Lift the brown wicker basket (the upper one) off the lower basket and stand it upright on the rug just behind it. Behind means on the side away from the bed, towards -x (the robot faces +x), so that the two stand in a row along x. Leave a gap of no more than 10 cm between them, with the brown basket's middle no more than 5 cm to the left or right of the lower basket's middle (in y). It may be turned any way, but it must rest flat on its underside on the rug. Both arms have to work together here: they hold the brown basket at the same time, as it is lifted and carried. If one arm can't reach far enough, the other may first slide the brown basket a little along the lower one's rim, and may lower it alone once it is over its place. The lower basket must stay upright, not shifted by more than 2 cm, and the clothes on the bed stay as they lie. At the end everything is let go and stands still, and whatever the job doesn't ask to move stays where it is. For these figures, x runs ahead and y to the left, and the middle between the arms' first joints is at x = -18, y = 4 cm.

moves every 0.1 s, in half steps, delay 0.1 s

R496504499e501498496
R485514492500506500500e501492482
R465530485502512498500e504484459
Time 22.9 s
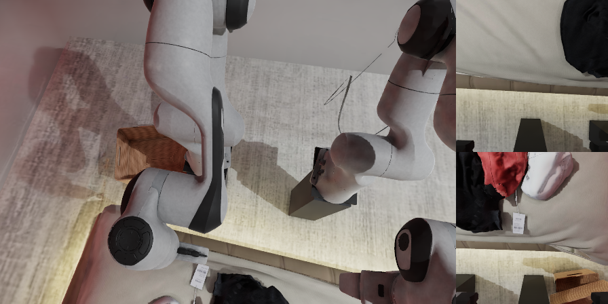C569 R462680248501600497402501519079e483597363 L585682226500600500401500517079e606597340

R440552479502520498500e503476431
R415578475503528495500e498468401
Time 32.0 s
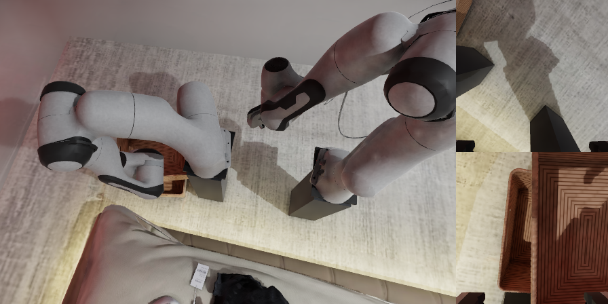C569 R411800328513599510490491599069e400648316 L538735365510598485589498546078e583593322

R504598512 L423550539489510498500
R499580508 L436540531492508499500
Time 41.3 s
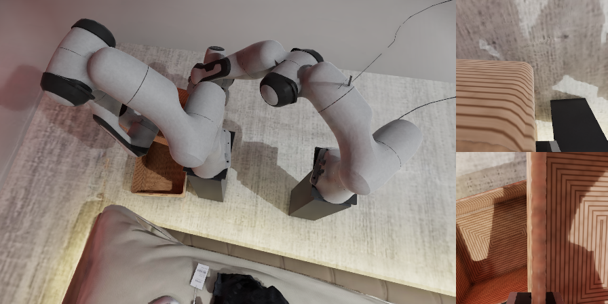C569 R409789376514599508535488593005e408636355 L470790412478588457594506465003e545669368

R502480601498520498496 L526478550498520502497
R500480599498520498496 L522480551500520502497
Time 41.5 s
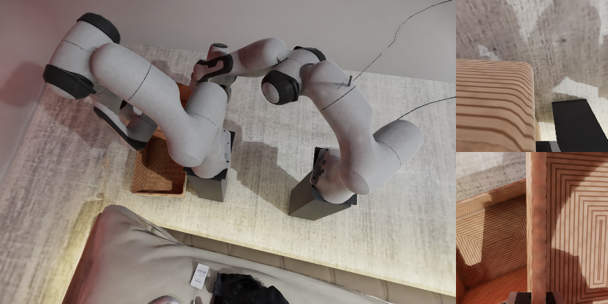C569 R409788384515599507540487591005e410635360 L473788417476588458592505460003e547669369

R500482601498520498496 L521482553500520502497
R499482606498520498496 L519482556501520504497
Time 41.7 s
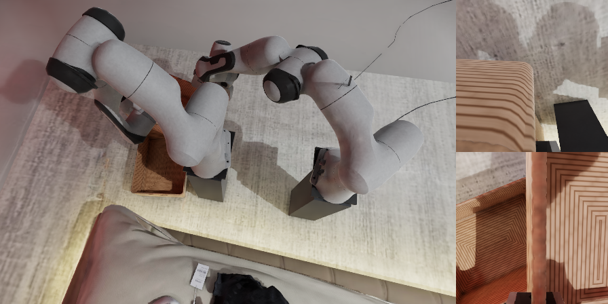C569 R410788391516599507544487589005e412634363 L475788421475588459590505456003e548669370

R498484602498518498496 L517484554499520504497
R501484605498518498496 L517486556499520504497
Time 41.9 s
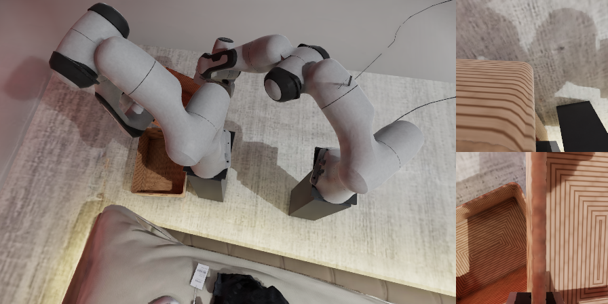C569 R410787398516598507549486586005e414634366 L476787425473588461587505452003e549669371

R501486605498518498496 L515490558499520504497
R500488603500518498496 L515492558499518504497
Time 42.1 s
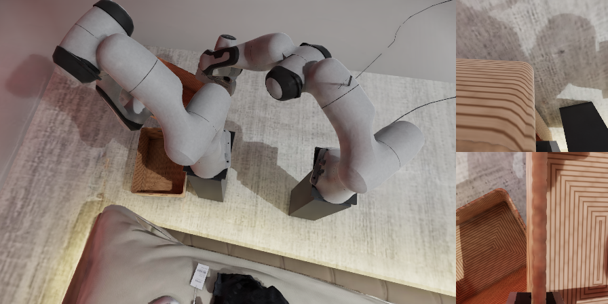C569 R410787405517598506552486584005e416634369 L478786428471588462585505448003e551669372

R501490605500518498496 L513496559499518504497
R501492605499518496496 L514498561499520504497
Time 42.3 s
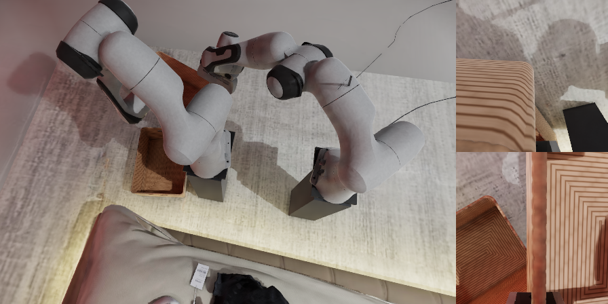C569 R410786412517598506556485581005e418634372 L479785432470588464583506444003e552669373

R502496603499518496496 L513502559497518505497
R505498605499518496496 L514506561497518505497
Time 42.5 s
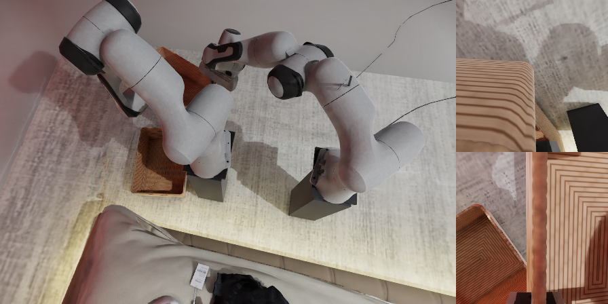C569 R410785419518598506559485579005e419634374 L480784436468588465580506440003e553671373

R507502606499518496496 L514508561499518504497
R506506600499518496496 L513510559499518504497
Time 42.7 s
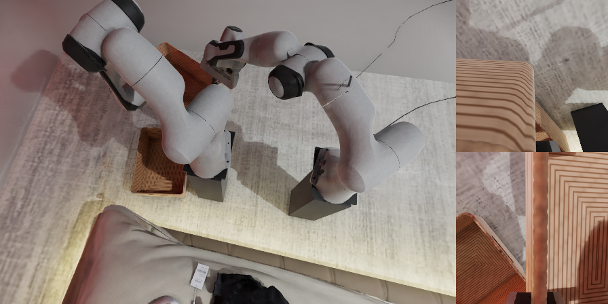C569 R410784425518598506562484577005e420635377 L481783440466588467578506437003e554672374

R504506578499514496496 L511512545499514504497
R505506568499512496496 L508512539499512504497
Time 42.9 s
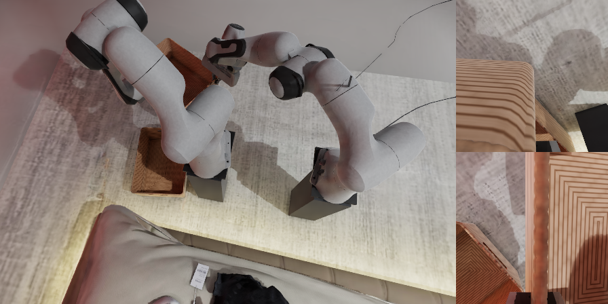C569 R411784431519598505565483574005e421636379 L481783443465588468575506434003e554674375

R504506560499512496495 L505512534499510504497
R503506556499510496495 L505510532499510504497
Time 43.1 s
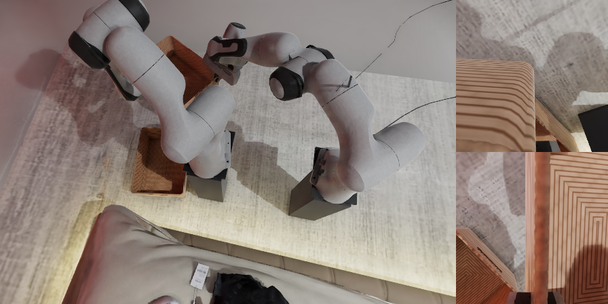C569 R411784435519598505566483573005e422637380 L482784445464588469574506433003e555676375

R504504552499510496495 L507508531499508504497
R506504548499510496495 L506508527499508504497
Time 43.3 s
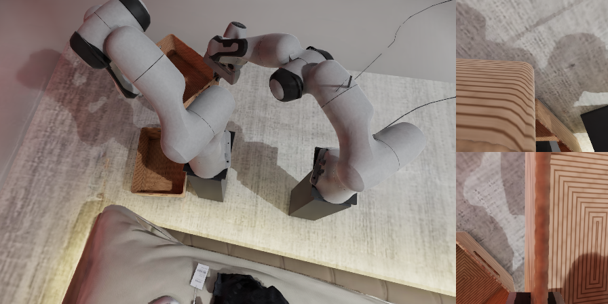C569 R411784437520598505567483572005e422638381 L482784447464588470573506432003e555678375

R506502539499508496495 L506508523497506505497
R506502536498508498495 L505508521497506505497
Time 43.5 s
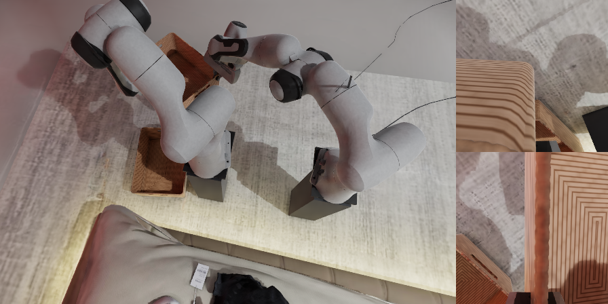C569 R411785439520598505568482571005e422639381 L482784448463588470572506431003e556679375

R506502536498508498495 L505506519497506505497
R506502536500508498495 L507506521499506504497
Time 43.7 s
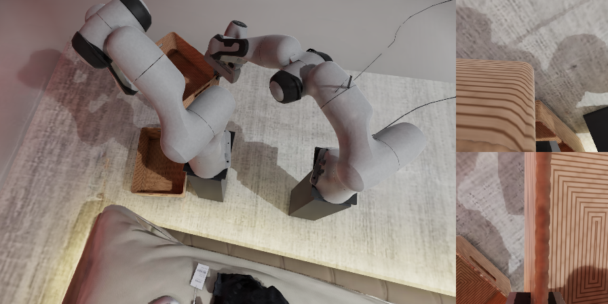C569 R411784441520598505568482571005e422639382 L482784449463588470571506430003e556680375

R506502538500508498495 L507504521498506502497
R505504532499508496495 L507504517498506502497
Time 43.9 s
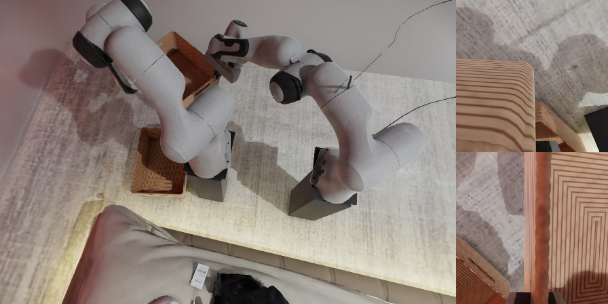C569 R411784442520598505569482570006e422639382 L482784450463588470571506430003e556681375

R506504527497506496495 L506504515498504502497
R505504521498506498495 L506506511
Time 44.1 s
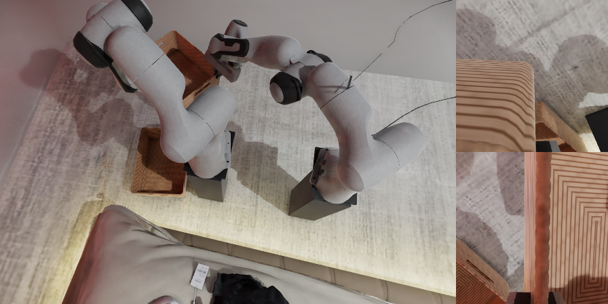C569 R411785443521598505569482570006e422640382 L482784450463588471570506429003e556682375

R505502519498506498495 L506506509
R505502517 L506506509
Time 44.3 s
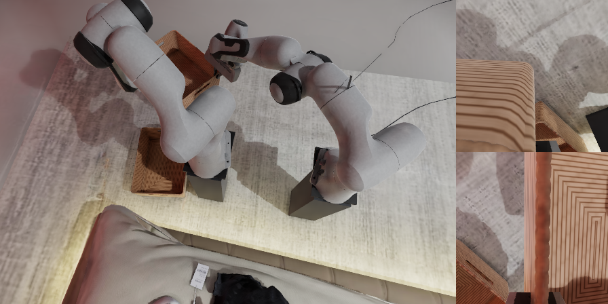C569 R411785443521598505569482570006e422640383 L482784450463588471570506429003e556682375

R505502515 L506504509
R505500515 L505504507
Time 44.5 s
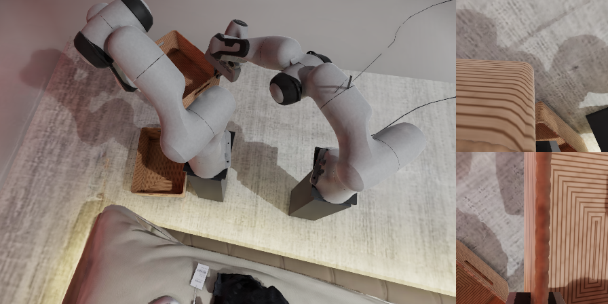C569 R411785444521598504570482569006e422640383 L483784451463588471570506429003e556683375

R504500510 L503504506
R503500504 L503502504
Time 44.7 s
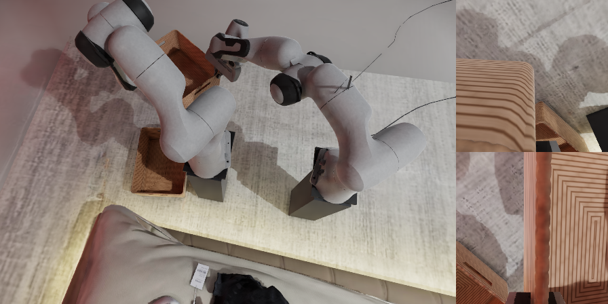C569 R412785446521598504571482568006e423641384 L483785451462588471569506428004e557684375

hold
R499502496
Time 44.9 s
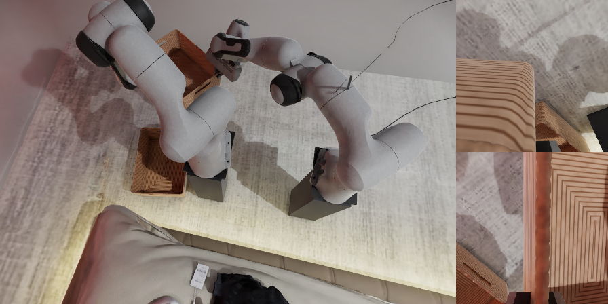C569 R412785446521598504571482568006e423641384 L483785451461587470569506428004e557684375

R499500494
R499500496
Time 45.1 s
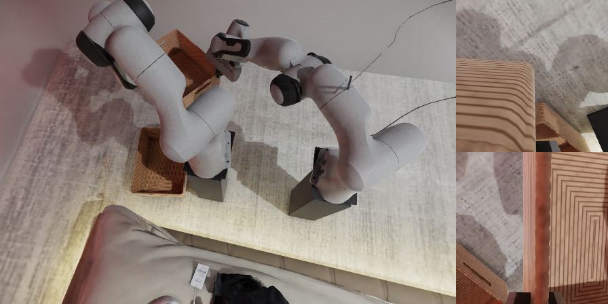C569 R412785446521598503571482568006e423641384 L483785451461587470569506428004e557685375

R499500496
R499500496 L498498500500500502540
